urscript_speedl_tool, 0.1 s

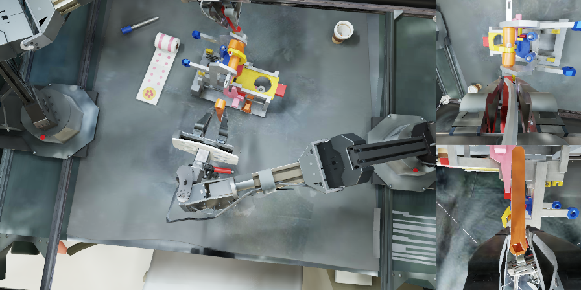R 8 750 222, 31 25 92, -95 7 30, 17. L 33 670 393, 39 91 -13, -87 41 27, 14. Camera 919, 1 98 19, 100 -1 0

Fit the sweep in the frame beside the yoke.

speedl(in_tool([0.000, 0.002, 0.018, -0.01, -0.04, -0.02]), a=5) # right
rq_move(255) # right
speedl(in_tool([0.000, 0.000, 0.000, 0.00, 0.00, 0.00]), a=5) # left
rq_move(255) # left
